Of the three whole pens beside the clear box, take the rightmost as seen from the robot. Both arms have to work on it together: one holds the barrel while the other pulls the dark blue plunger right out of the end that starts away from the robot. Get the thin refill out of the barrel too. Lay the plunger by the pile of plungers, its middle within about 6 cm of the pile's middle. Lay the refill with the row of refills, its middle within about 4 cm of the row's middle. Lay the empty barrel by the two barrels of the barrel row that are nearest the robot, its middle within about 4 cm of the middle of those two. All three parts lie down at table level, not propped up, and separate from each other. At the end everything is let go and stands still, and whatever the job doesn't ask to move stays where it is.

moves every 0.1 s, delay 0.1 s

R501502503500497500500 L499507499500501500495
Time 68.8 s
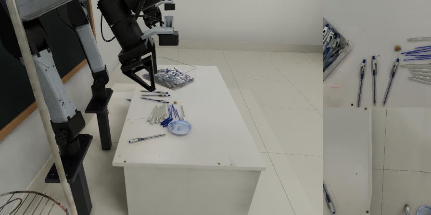C530 R497557379545590498499499400098 L501556497547588499501498400098

R501503506500494499500 L497515497500502499495
R502507513500488499491 L495527495500504498486
R503509519501482498491 L493532493501507496489
R504505520501482497495 L497525493501507494494
R504503521501481496492 L500525492501508493488
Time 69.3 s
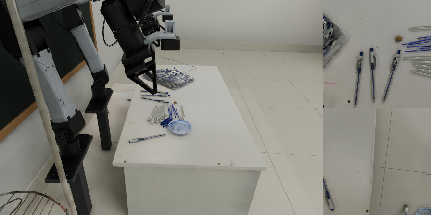C530 R497560380543590501505499400090 L498566496543590498499498400083

R505503523501479495493 L502526491500509492488
R503504523501480496500 L501526491500509493494
R503504524502479496493 L501527490500509493488
R504504524502478495493 L502528490500510492488
R503504523502480495495 L502526490499509493493
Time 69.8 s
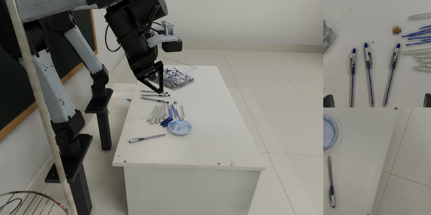C530 R499563386542590510526499403081 L495580494545589495492499400066

R503504524502479495492 L501528490499509493488
R503504525503478495493 L502528490499510492488
R503502523503479496500 L501526490499509493494
R502504524503479496492 L501527490500509493488
R503506525503478497492 L503528490500510492488
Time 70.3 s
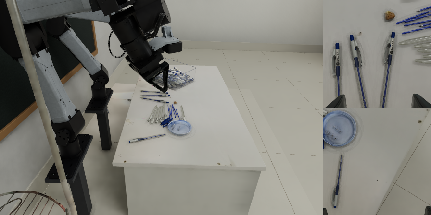C530 R500567393541588522548499412069 L492597491546588490483498401046

R503508524503479498500 L502526491499509492493
R503509525503478498493 L502528490499509493488
R503510526504477498493 L503528490499510492489
R502508524504479498500 L503524491499509492494
R502509526504478499492 L504519492499508493495
